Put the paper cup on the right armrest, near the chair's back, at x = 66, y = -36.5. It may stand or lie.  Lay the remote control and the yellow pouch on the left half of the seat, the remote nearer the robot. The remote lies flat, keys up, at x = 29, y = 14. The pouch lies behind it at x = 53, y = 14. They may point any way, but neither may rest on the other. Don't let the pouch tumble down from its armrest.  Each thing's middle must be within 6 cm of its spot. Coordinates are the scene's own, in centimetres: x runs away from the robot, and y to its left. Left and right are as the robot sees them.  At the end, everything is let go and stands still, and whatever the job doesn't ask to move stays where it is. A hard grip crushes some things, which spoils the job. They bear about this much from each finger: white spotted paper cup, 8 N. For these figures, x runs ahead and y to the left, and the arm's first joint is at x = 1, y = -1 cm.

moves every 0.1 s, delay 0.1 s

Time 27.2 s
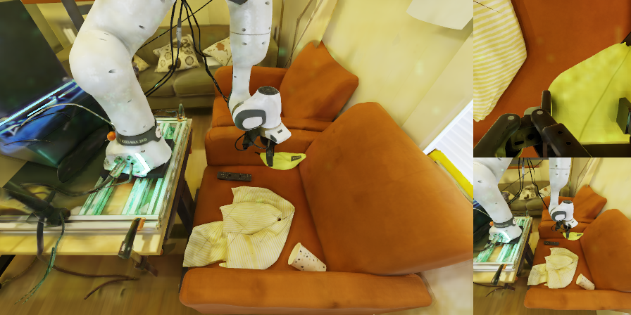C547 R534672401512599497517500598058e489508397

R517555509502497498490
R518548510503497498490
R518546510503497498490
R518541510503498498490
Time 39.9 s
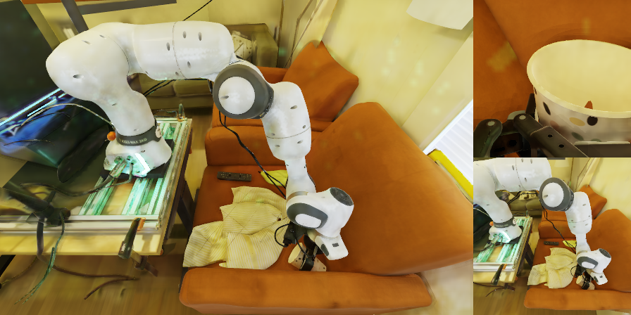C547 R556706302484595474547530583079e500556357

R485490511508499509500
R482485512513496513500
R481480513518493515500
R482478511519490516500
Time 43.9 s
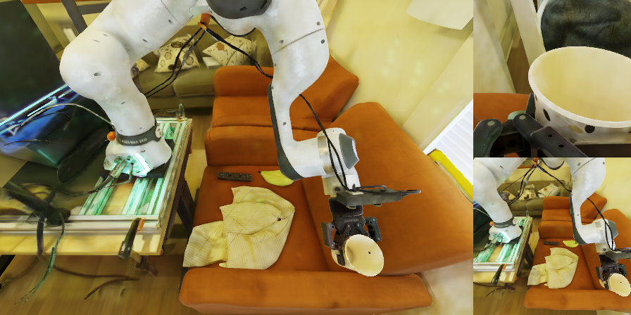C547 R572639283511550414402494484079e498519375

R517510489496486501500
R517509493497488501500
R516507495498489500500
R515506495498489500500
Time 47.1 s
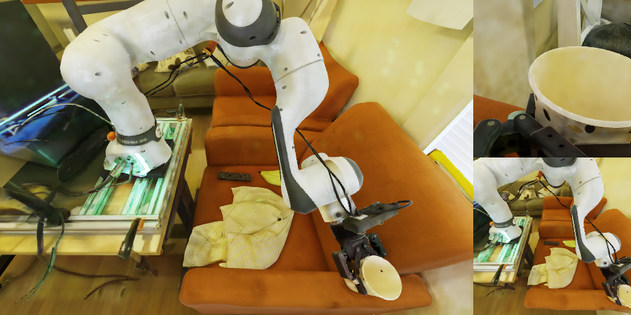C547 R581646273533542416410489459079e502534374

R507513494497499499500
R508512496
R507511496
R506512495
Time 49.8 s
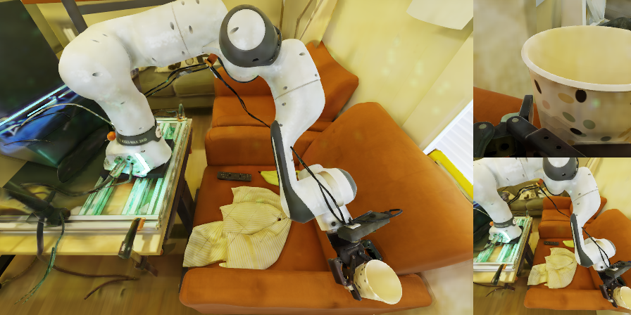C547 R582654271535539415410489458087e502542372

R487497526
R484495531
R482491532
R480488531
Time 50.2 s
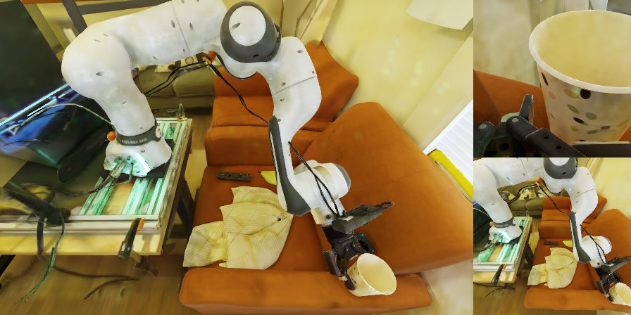C547 R580655278536539415411488457087e502541377

R478474533
R476462534
R476448535
R475439535
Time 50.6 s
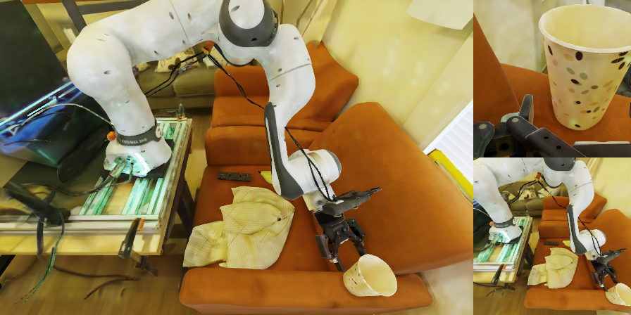C547 R577651288536539415411488457087e500535385

R478451525
R481467515
R485483505
R488491498
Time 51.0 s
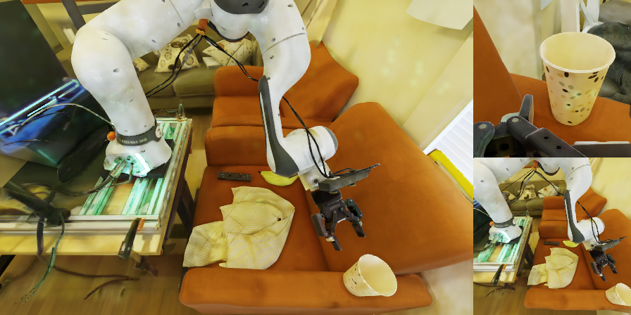C547 R573639296536539415410489458087e496523392

R492494496
R495494497
R498493499
R500494500
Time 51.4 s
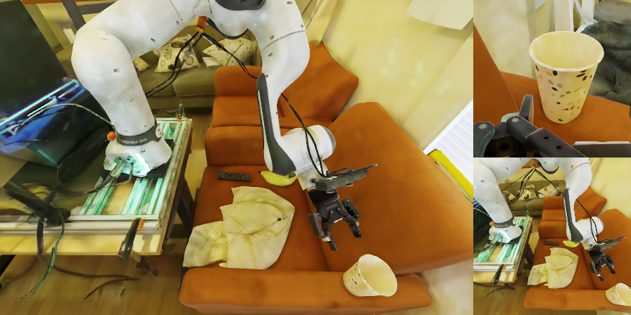C547 R571638295534539415410488458087e496521393

R501495500
R501498500
hold
hold
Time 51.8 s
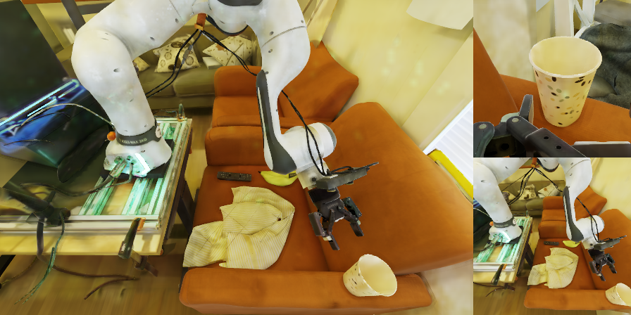C547 R571637295535539415410489458087e496519392

R500502500
R500502500
hold
hold
R501502501
R501502501
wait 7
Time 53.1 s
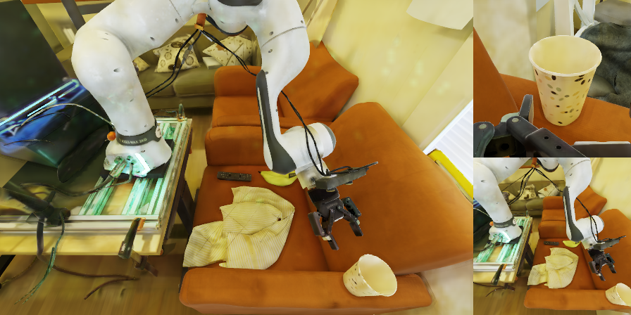C547 R571637295535539415410489458087e496519393

hold
hold
hold
hold
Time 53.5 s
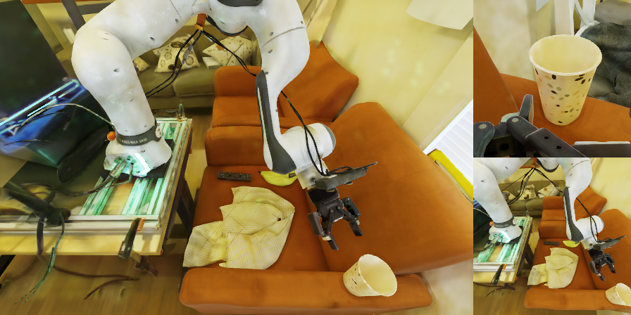C547 R571637295535539415410489458087e496520393

done
